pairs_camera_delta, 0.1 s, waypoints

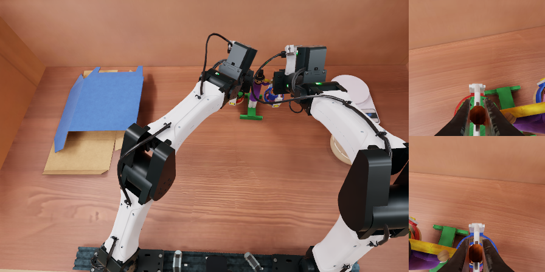R 247 -189 713, -3 -41 91, 100 -8 0, 13. L 108 -199 728, 24 -38 90, 96 23 -16, 13. Camera 752, -4 -44 -90

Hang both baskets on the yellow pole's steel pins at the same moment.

R: position x=+1 y=+10 z=+10 rotation rx=-0.9 ry=+0.5 rz=+0.1 grip=-13 | L: position x=-1 y=+9 z=+11 rotation rx=-0.7 ry=-0.1 rz=+0.2 grip=-13
